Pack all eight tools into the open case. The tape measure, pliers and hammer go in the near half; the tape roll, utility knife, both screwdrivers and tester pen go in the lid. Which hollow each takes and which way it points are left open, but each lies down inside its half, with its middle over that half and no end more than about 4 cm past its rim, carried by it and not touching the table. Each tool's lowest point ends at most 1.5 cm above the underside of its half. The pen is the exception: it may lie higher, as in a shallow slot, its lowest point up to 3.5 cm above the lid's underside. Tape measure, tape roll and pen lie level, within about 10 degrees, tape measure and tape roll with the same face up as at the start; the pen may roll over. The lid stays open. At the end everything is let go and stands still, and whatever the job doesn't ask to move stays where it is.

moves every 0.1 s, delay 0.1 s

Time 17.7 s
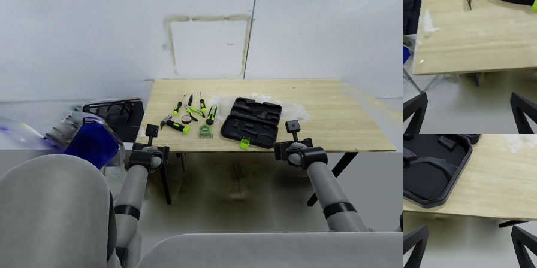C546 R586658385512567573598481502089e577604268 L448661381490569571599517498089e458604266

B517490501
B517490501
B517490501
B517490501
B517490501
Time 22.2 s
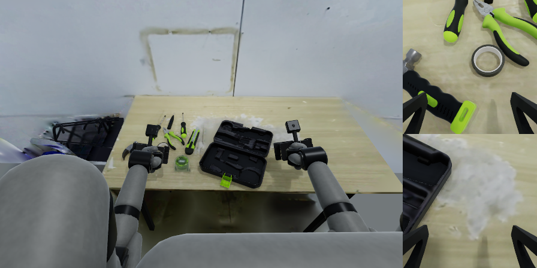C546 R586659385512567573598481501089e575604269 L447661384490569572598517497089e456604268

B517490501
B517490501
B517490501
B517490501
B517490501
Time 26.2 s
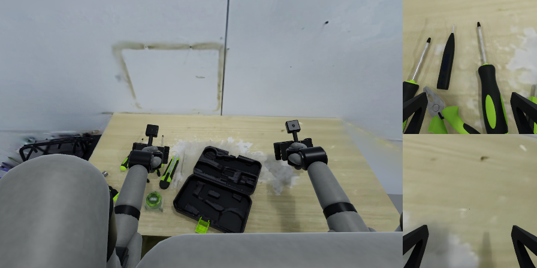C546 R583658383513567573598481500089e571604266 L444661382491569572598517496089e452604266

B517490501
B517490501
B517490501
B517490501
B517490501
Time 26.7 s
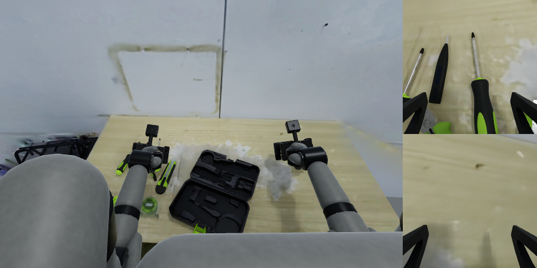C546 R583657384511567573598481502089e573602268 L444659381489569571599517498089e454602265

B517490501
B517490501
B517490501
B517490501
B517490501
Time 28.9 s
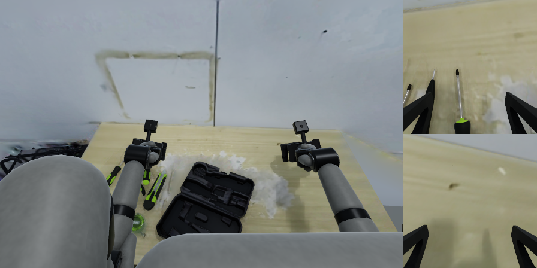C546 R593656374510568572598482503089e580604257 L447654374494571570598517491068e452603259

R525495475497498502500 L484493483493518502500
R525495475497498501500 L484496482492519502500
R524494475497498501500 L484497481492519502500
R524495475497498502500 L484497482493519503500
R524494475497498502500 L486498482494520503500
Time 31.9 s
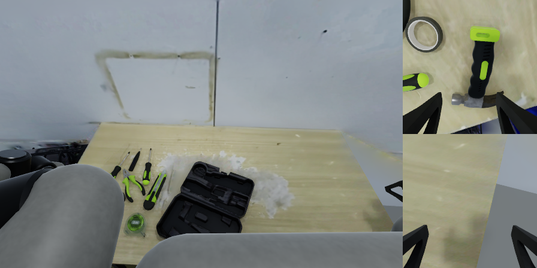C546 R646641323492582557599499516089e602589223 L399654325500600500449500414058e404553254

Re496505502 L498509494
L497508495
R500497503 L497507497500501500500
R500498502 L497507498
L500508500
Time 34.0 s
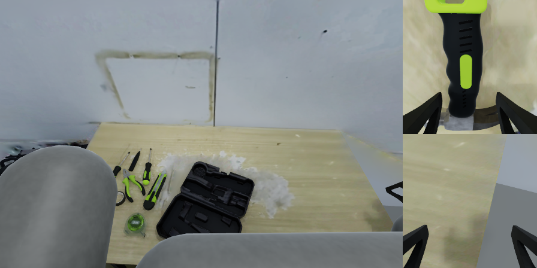C546 R646641322491582557599499516089e601590223 L388671325499600499444499417058e413573261

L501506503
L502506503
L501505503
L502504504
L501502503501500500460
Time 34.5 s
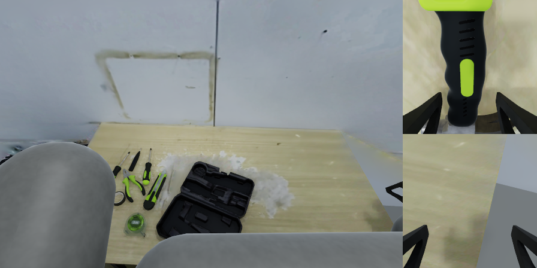C546 R646641322491582557599499516089e601590223 L388674325499600499444499417058e415575263

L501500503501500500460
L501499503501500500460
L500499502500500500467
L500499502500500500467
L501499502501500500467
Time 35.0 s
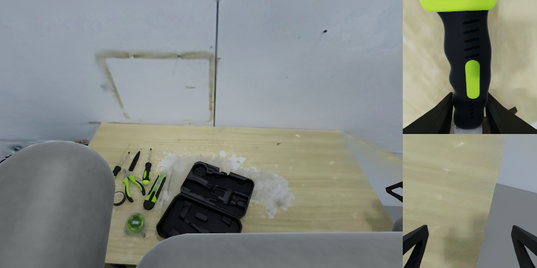C546 R646641322491582557599499516089e601590223 L388674326499600499444499417034e415576263

L500499502
hold
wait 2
L501490501
L501479500
L498468499
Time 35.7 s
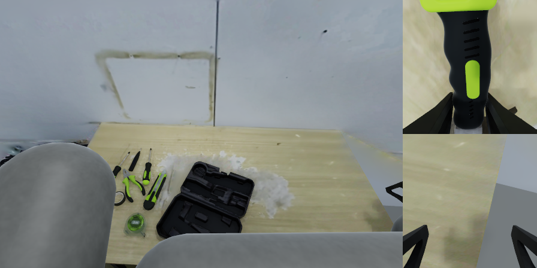C546 R646641322491582557599499516089e601590223 L390673326502600501444502417034e414574262

L493464498
L502467495
L510470494498501502490
L521480491498503501490
L524487490498502502490
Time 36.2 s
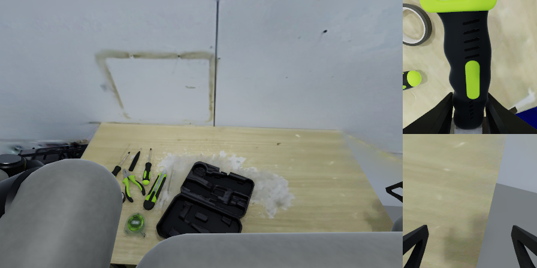C546 R646641322491582557599499516089e601590223 L395657326501600502444502417034e406561255

L529495491
L532498492499502500490
L532499493
L533498495501502500490
L533497497
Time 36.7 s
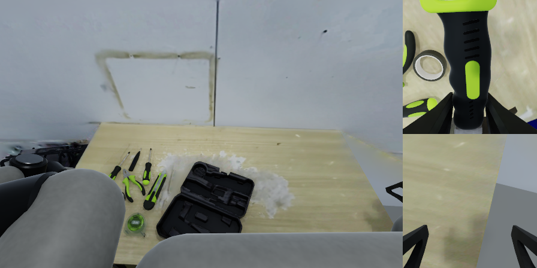C546 R646641322491582557599499516089e601590223 L410656321500600499442499419034e404550254

L533498495
L533499494500501500490
L533499494499502501490
L533499494
L533500494499502501490
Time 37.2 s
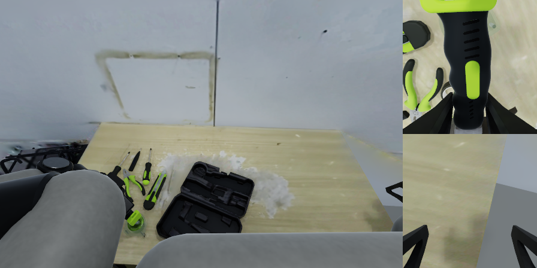C546 R646641322491582557599499516089e601590223 L427655319500600501440500420034e403548254

L534501493
L534501493500502500490
L535500493
L535500494500502500490
L535500494
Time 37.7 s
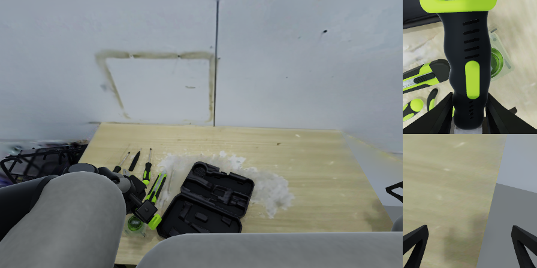C546 R646641322491582557599499516089e601590223 L444655316500600501438500421034e404554252

L536500494500502500490
L536499494
L537499494e508522500
L536499495500501500490e510522502
L535496499
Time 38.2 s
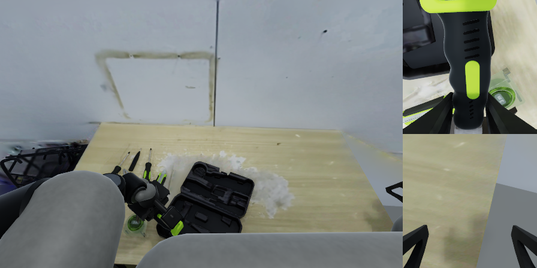C546 R646641322491582557599499516089e601590223 L461656311500600499437499422034e407565250

L520494507
L519498501501501500490
L519502498
L523502498e509511506
L513501500500501500490e504501509
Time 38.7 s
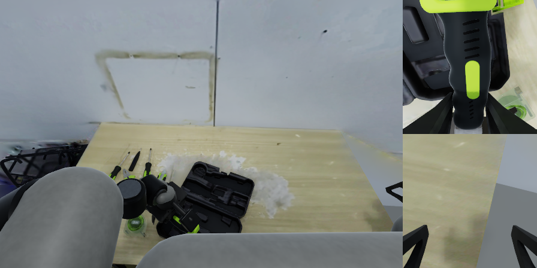C546 R646641322491582557599499516089e601590223 L473656310500600500435500424034e412574249

L505502505
L501504509503500502490
L506506502
L507506499e503501506
L506505499e502498508
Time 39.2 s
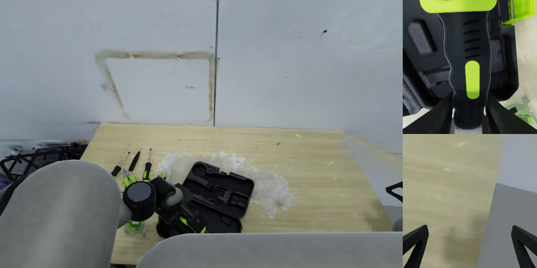C546 R646641322491582557599499516089e601590223 L476659310499600500435500424034e414577251

L501504504
L498503511
L500504507
L501502505
L501500503
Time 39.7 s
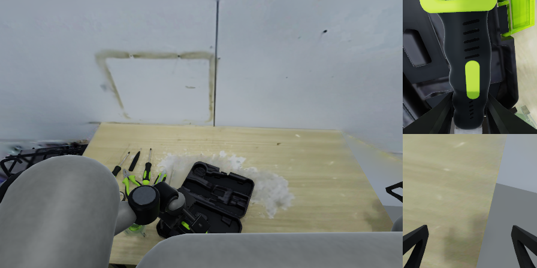C546 R646641322491582557599499516089e601590223 L477662309498600499435498424034e415577253

L501499503e499497503
L501499503e499497503
L500498504
L500499503
L500499502
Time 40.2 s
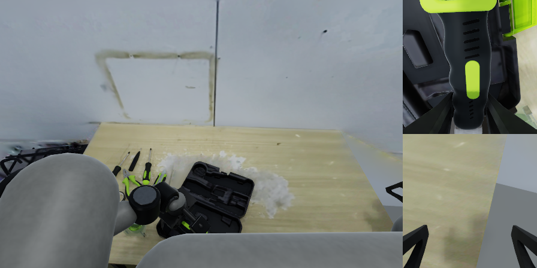C546 R646641322491582557599499516089e601590223 L477662309499600499435499424034e415577253

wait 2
L500502500
L499506499
L498507499
L500508498
L501509498
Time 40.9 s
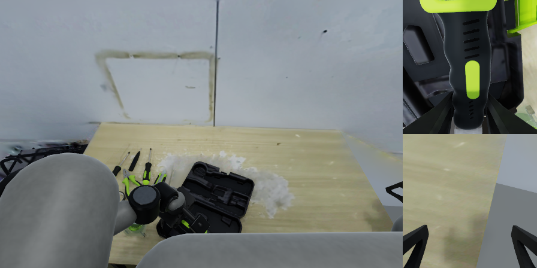C546 R646641322491582557599499516089e601590223 L477663310499600501435500424034e415577254

L502508498e502499505
L502508498e501499506
L501507500
L499504504
L501504502
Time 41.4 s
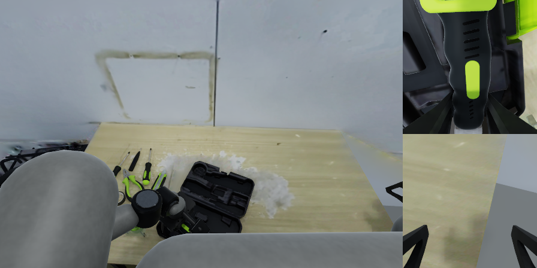C546 R646641322491582557599499516089e601590223 L477667309498600500435499424034e416578254

L501505501
L501503501
hold
hold
hold
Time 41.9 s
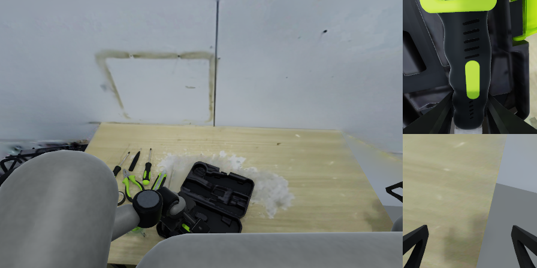C546 R646641322491582557599499516089e601590223 L477668309499600500436499424034e416578255

hold
L500501500500500500514
L500501499500500500509
L500500500500500500508
hold
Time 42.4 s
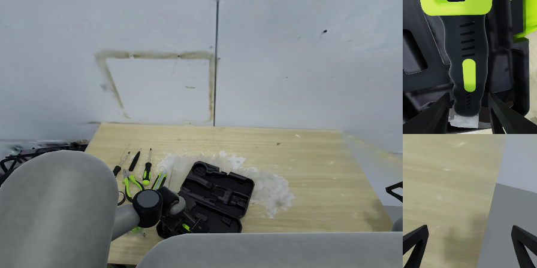C546 R646641322491582557599499516089e601590223 L477668310499600500435499424041e416578255

hold
hold
L500490499
L500480499
L496471499499497499540
L489470497497494500540
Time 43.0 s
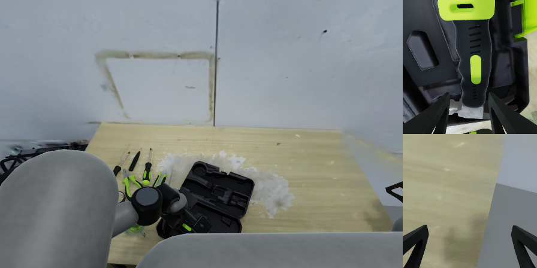C546 R646641322491582557599499516089e601590223 L479663310501600502435502424048e415575255

L478475498497489499535
L470481498497485498515e484458504
L463491498497483498506e485456504
L462495499497484498500
L461498501498483497500
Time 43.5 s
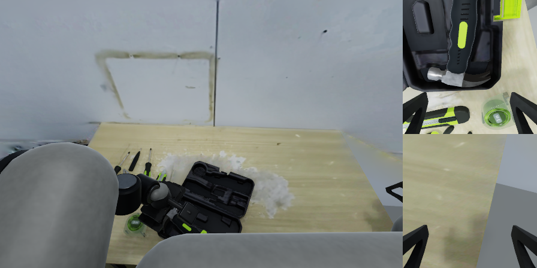C546 R646641322491582557599499516089e601590223 L468653310507600498453501412088e408559256

L459501498497483497500
L458502498498483498500
L461502498498484498500
L476501498498490498500
L478503499499491499500
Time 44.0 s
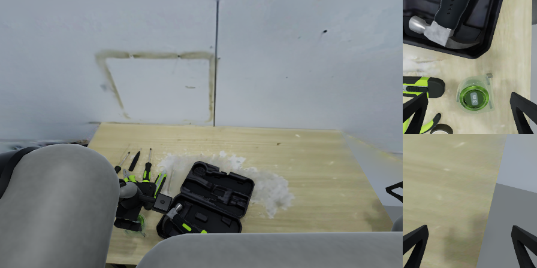C546 R646641322491582557599499516089e601590223 L451653309514599497478500402088e405546255

L480504500500490498500
L477505499499490498500
L484503499499494499500
L490506499
L493508499
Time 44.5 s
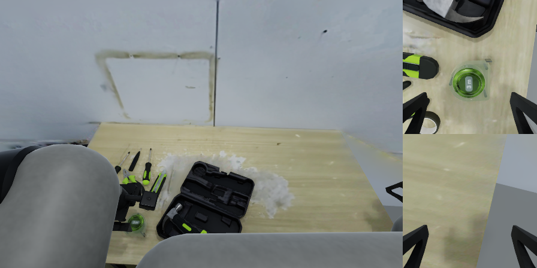C546 R646641322491582557599499516089e601590223 L444654310517599498490500400088e405543255

L492509500
L496509499
L496507500
L497507500e502502503
L498508500
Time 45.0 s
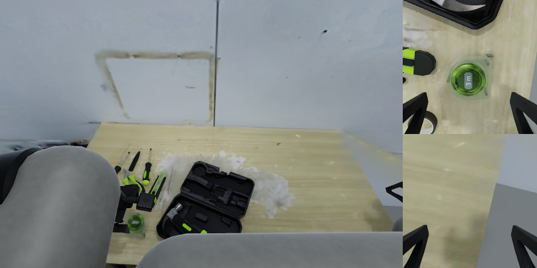C546 R646641322491582557599499516089e601590223 L441658310517599498491499400088e405544255

L499505502
L499501506
L497501501
L498501501
L498501501
L498501501
L498501500
hold
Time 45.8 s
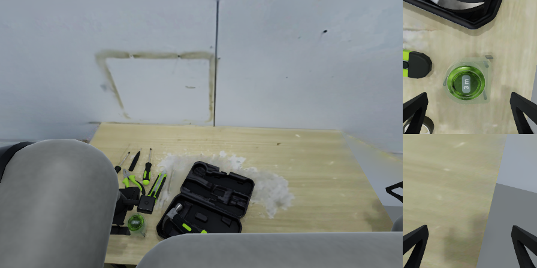C546 R646641322491582557599499516089e601590223 L441660309517599498491499400088e405546255

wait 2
L498508501
L497516502
L500519502500501499500
L503520497
L503517497
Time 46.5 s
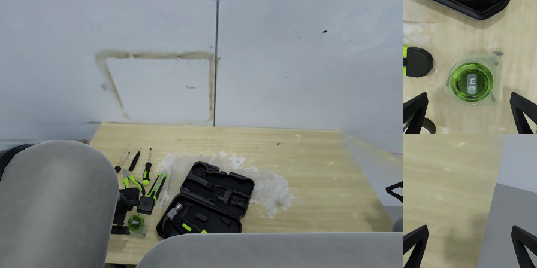C546 R646641322491582557599499516089e601590223 L439665311516599499491501400088e406550256

L502514498
L503510498
L503508498
L502505498499501500483
L501502498500501500483
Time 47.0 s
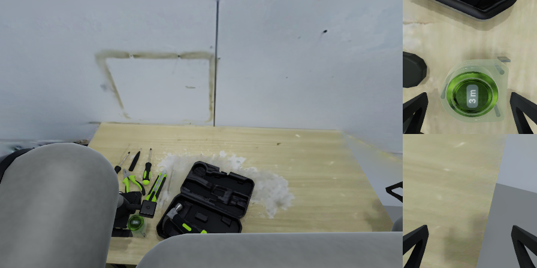C546 R646641322491582557599499516089e601590223 L440670311517599499490501400085e407555256

L501501498500500500460
L502501497499500500460
L502501497499500500460
L501501497499501500460
L500501498499500500460
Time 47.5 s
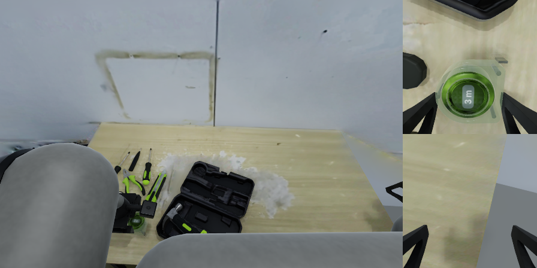C546 R646641322491582557599499516089e601590223 L440670311517599499490501401067e407555256

L500489498
L501478498
L503468499500501500490
L503464502
L514469498500502500490
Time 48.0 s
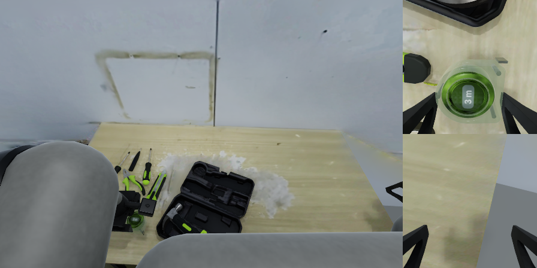C546 R646641322491582557599499516089e601590223 L441662310517599499488501401067e406550255

L523476495499504500490
L532486491499505499490
L534492492500505500490
L534497491499505500490
L539498491499505499490
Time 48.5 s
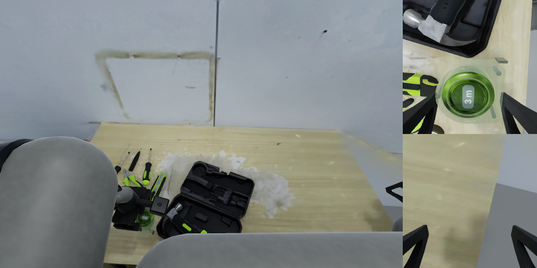C546 R646641322491582557599499516089e601590223 L453654307516599498482501402067e405545255

L538499491499505499490
L539500490499505499490
L539500490499505499490e508516509
L540499490499505499490e509515512
L538495497501506499490
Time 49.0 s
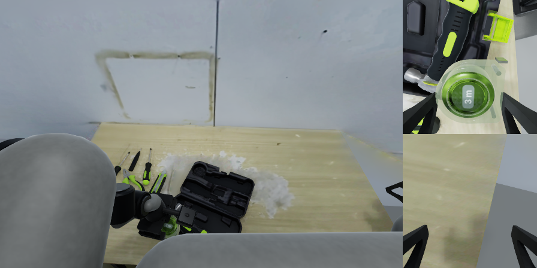C546 R646641322491582557599499516089e601590223 L472655300517598494473499404067e408555257

L533495504503505501490
L536498494500505500490
L541498489499505498490
L539497493500505499490e516517518
L538498492499505500490e518515520
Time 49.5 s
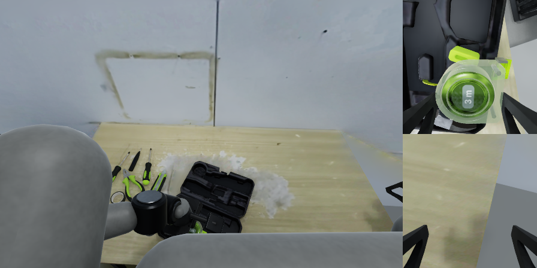C546 R646641322491582557599499516089e601590223 L489654297516599494465500406067e413564262

L522497500501503500490
L518498503502503500490
L518501498
L524501494499503500490
L515500497e509504511
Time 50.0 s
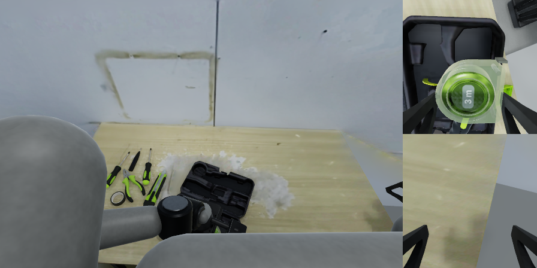C546 R646641322491582557599499516089e601590223 L501654295516599494459501409067e419570267

L509502499e507501510
L508503501
L511504500
L511503498
L508504498500501500490
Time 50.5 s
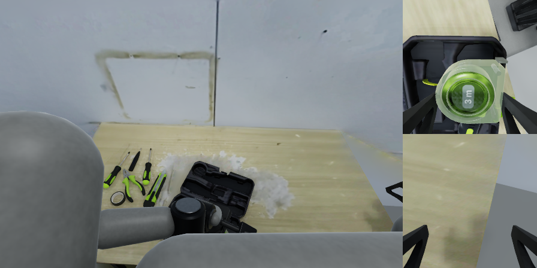C546 R646641322491582557599499516089e601590223 L506656294515599493458500409067e423573271

L505505499
L502507499
L501507499
L502504499
L503501501
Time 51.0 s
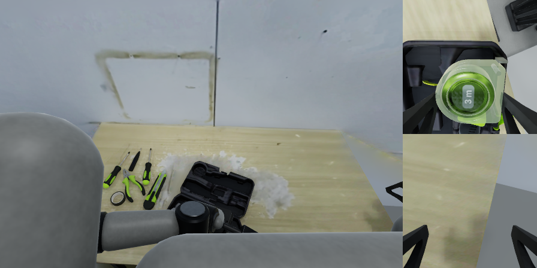C546 R646641322491582557599499516089e601590223 L507659293514599492458499409067e425575271

L502500502
L502500502
L502499502
L502499502
L501499501
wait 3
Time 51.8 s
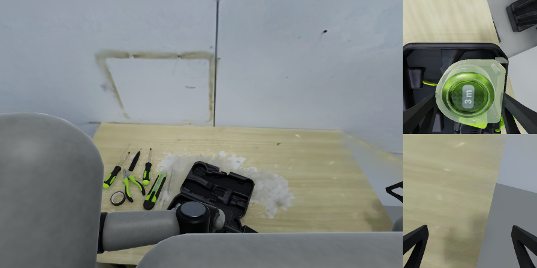C546 R646641322491582557599499516089e601590223 L507659293515599493457500410067e425576271

L499503500
L498506500
L497508499
L497507498
L499507498
L499508499
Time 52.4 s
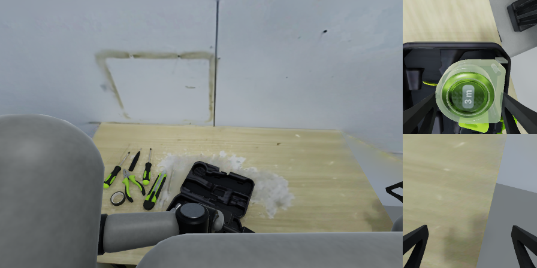C546 R646641322491582557599499516089e601590223 L507661293515599493457500410067e425576271

L499509498
L501505498
L502505499
L501507499
L501508498
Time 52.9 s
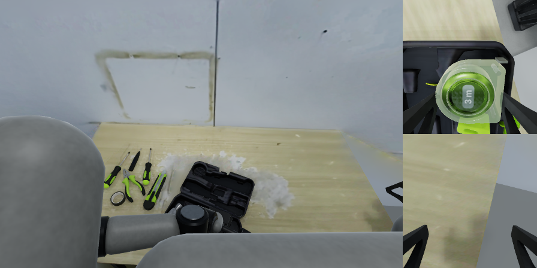C546 R646641322491582557599499516089e601590223 L507664293515599493457500410067e426577270

L501507498
L502506499
L500506497
L499506495
L498506493
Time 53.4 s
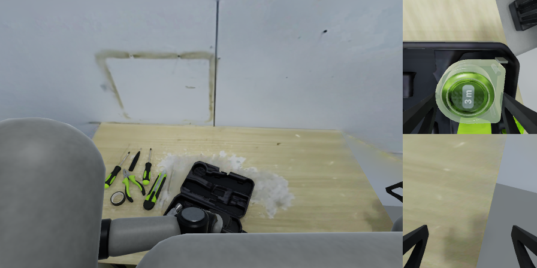C546 R646641322491582557599499516089e601590223 L507667293515599493457500410067e426579269

L498504495
L499502497
L499502498
L499502498
L499501498
L499501498
hold
L499501499500499500514
L499501499500499500508
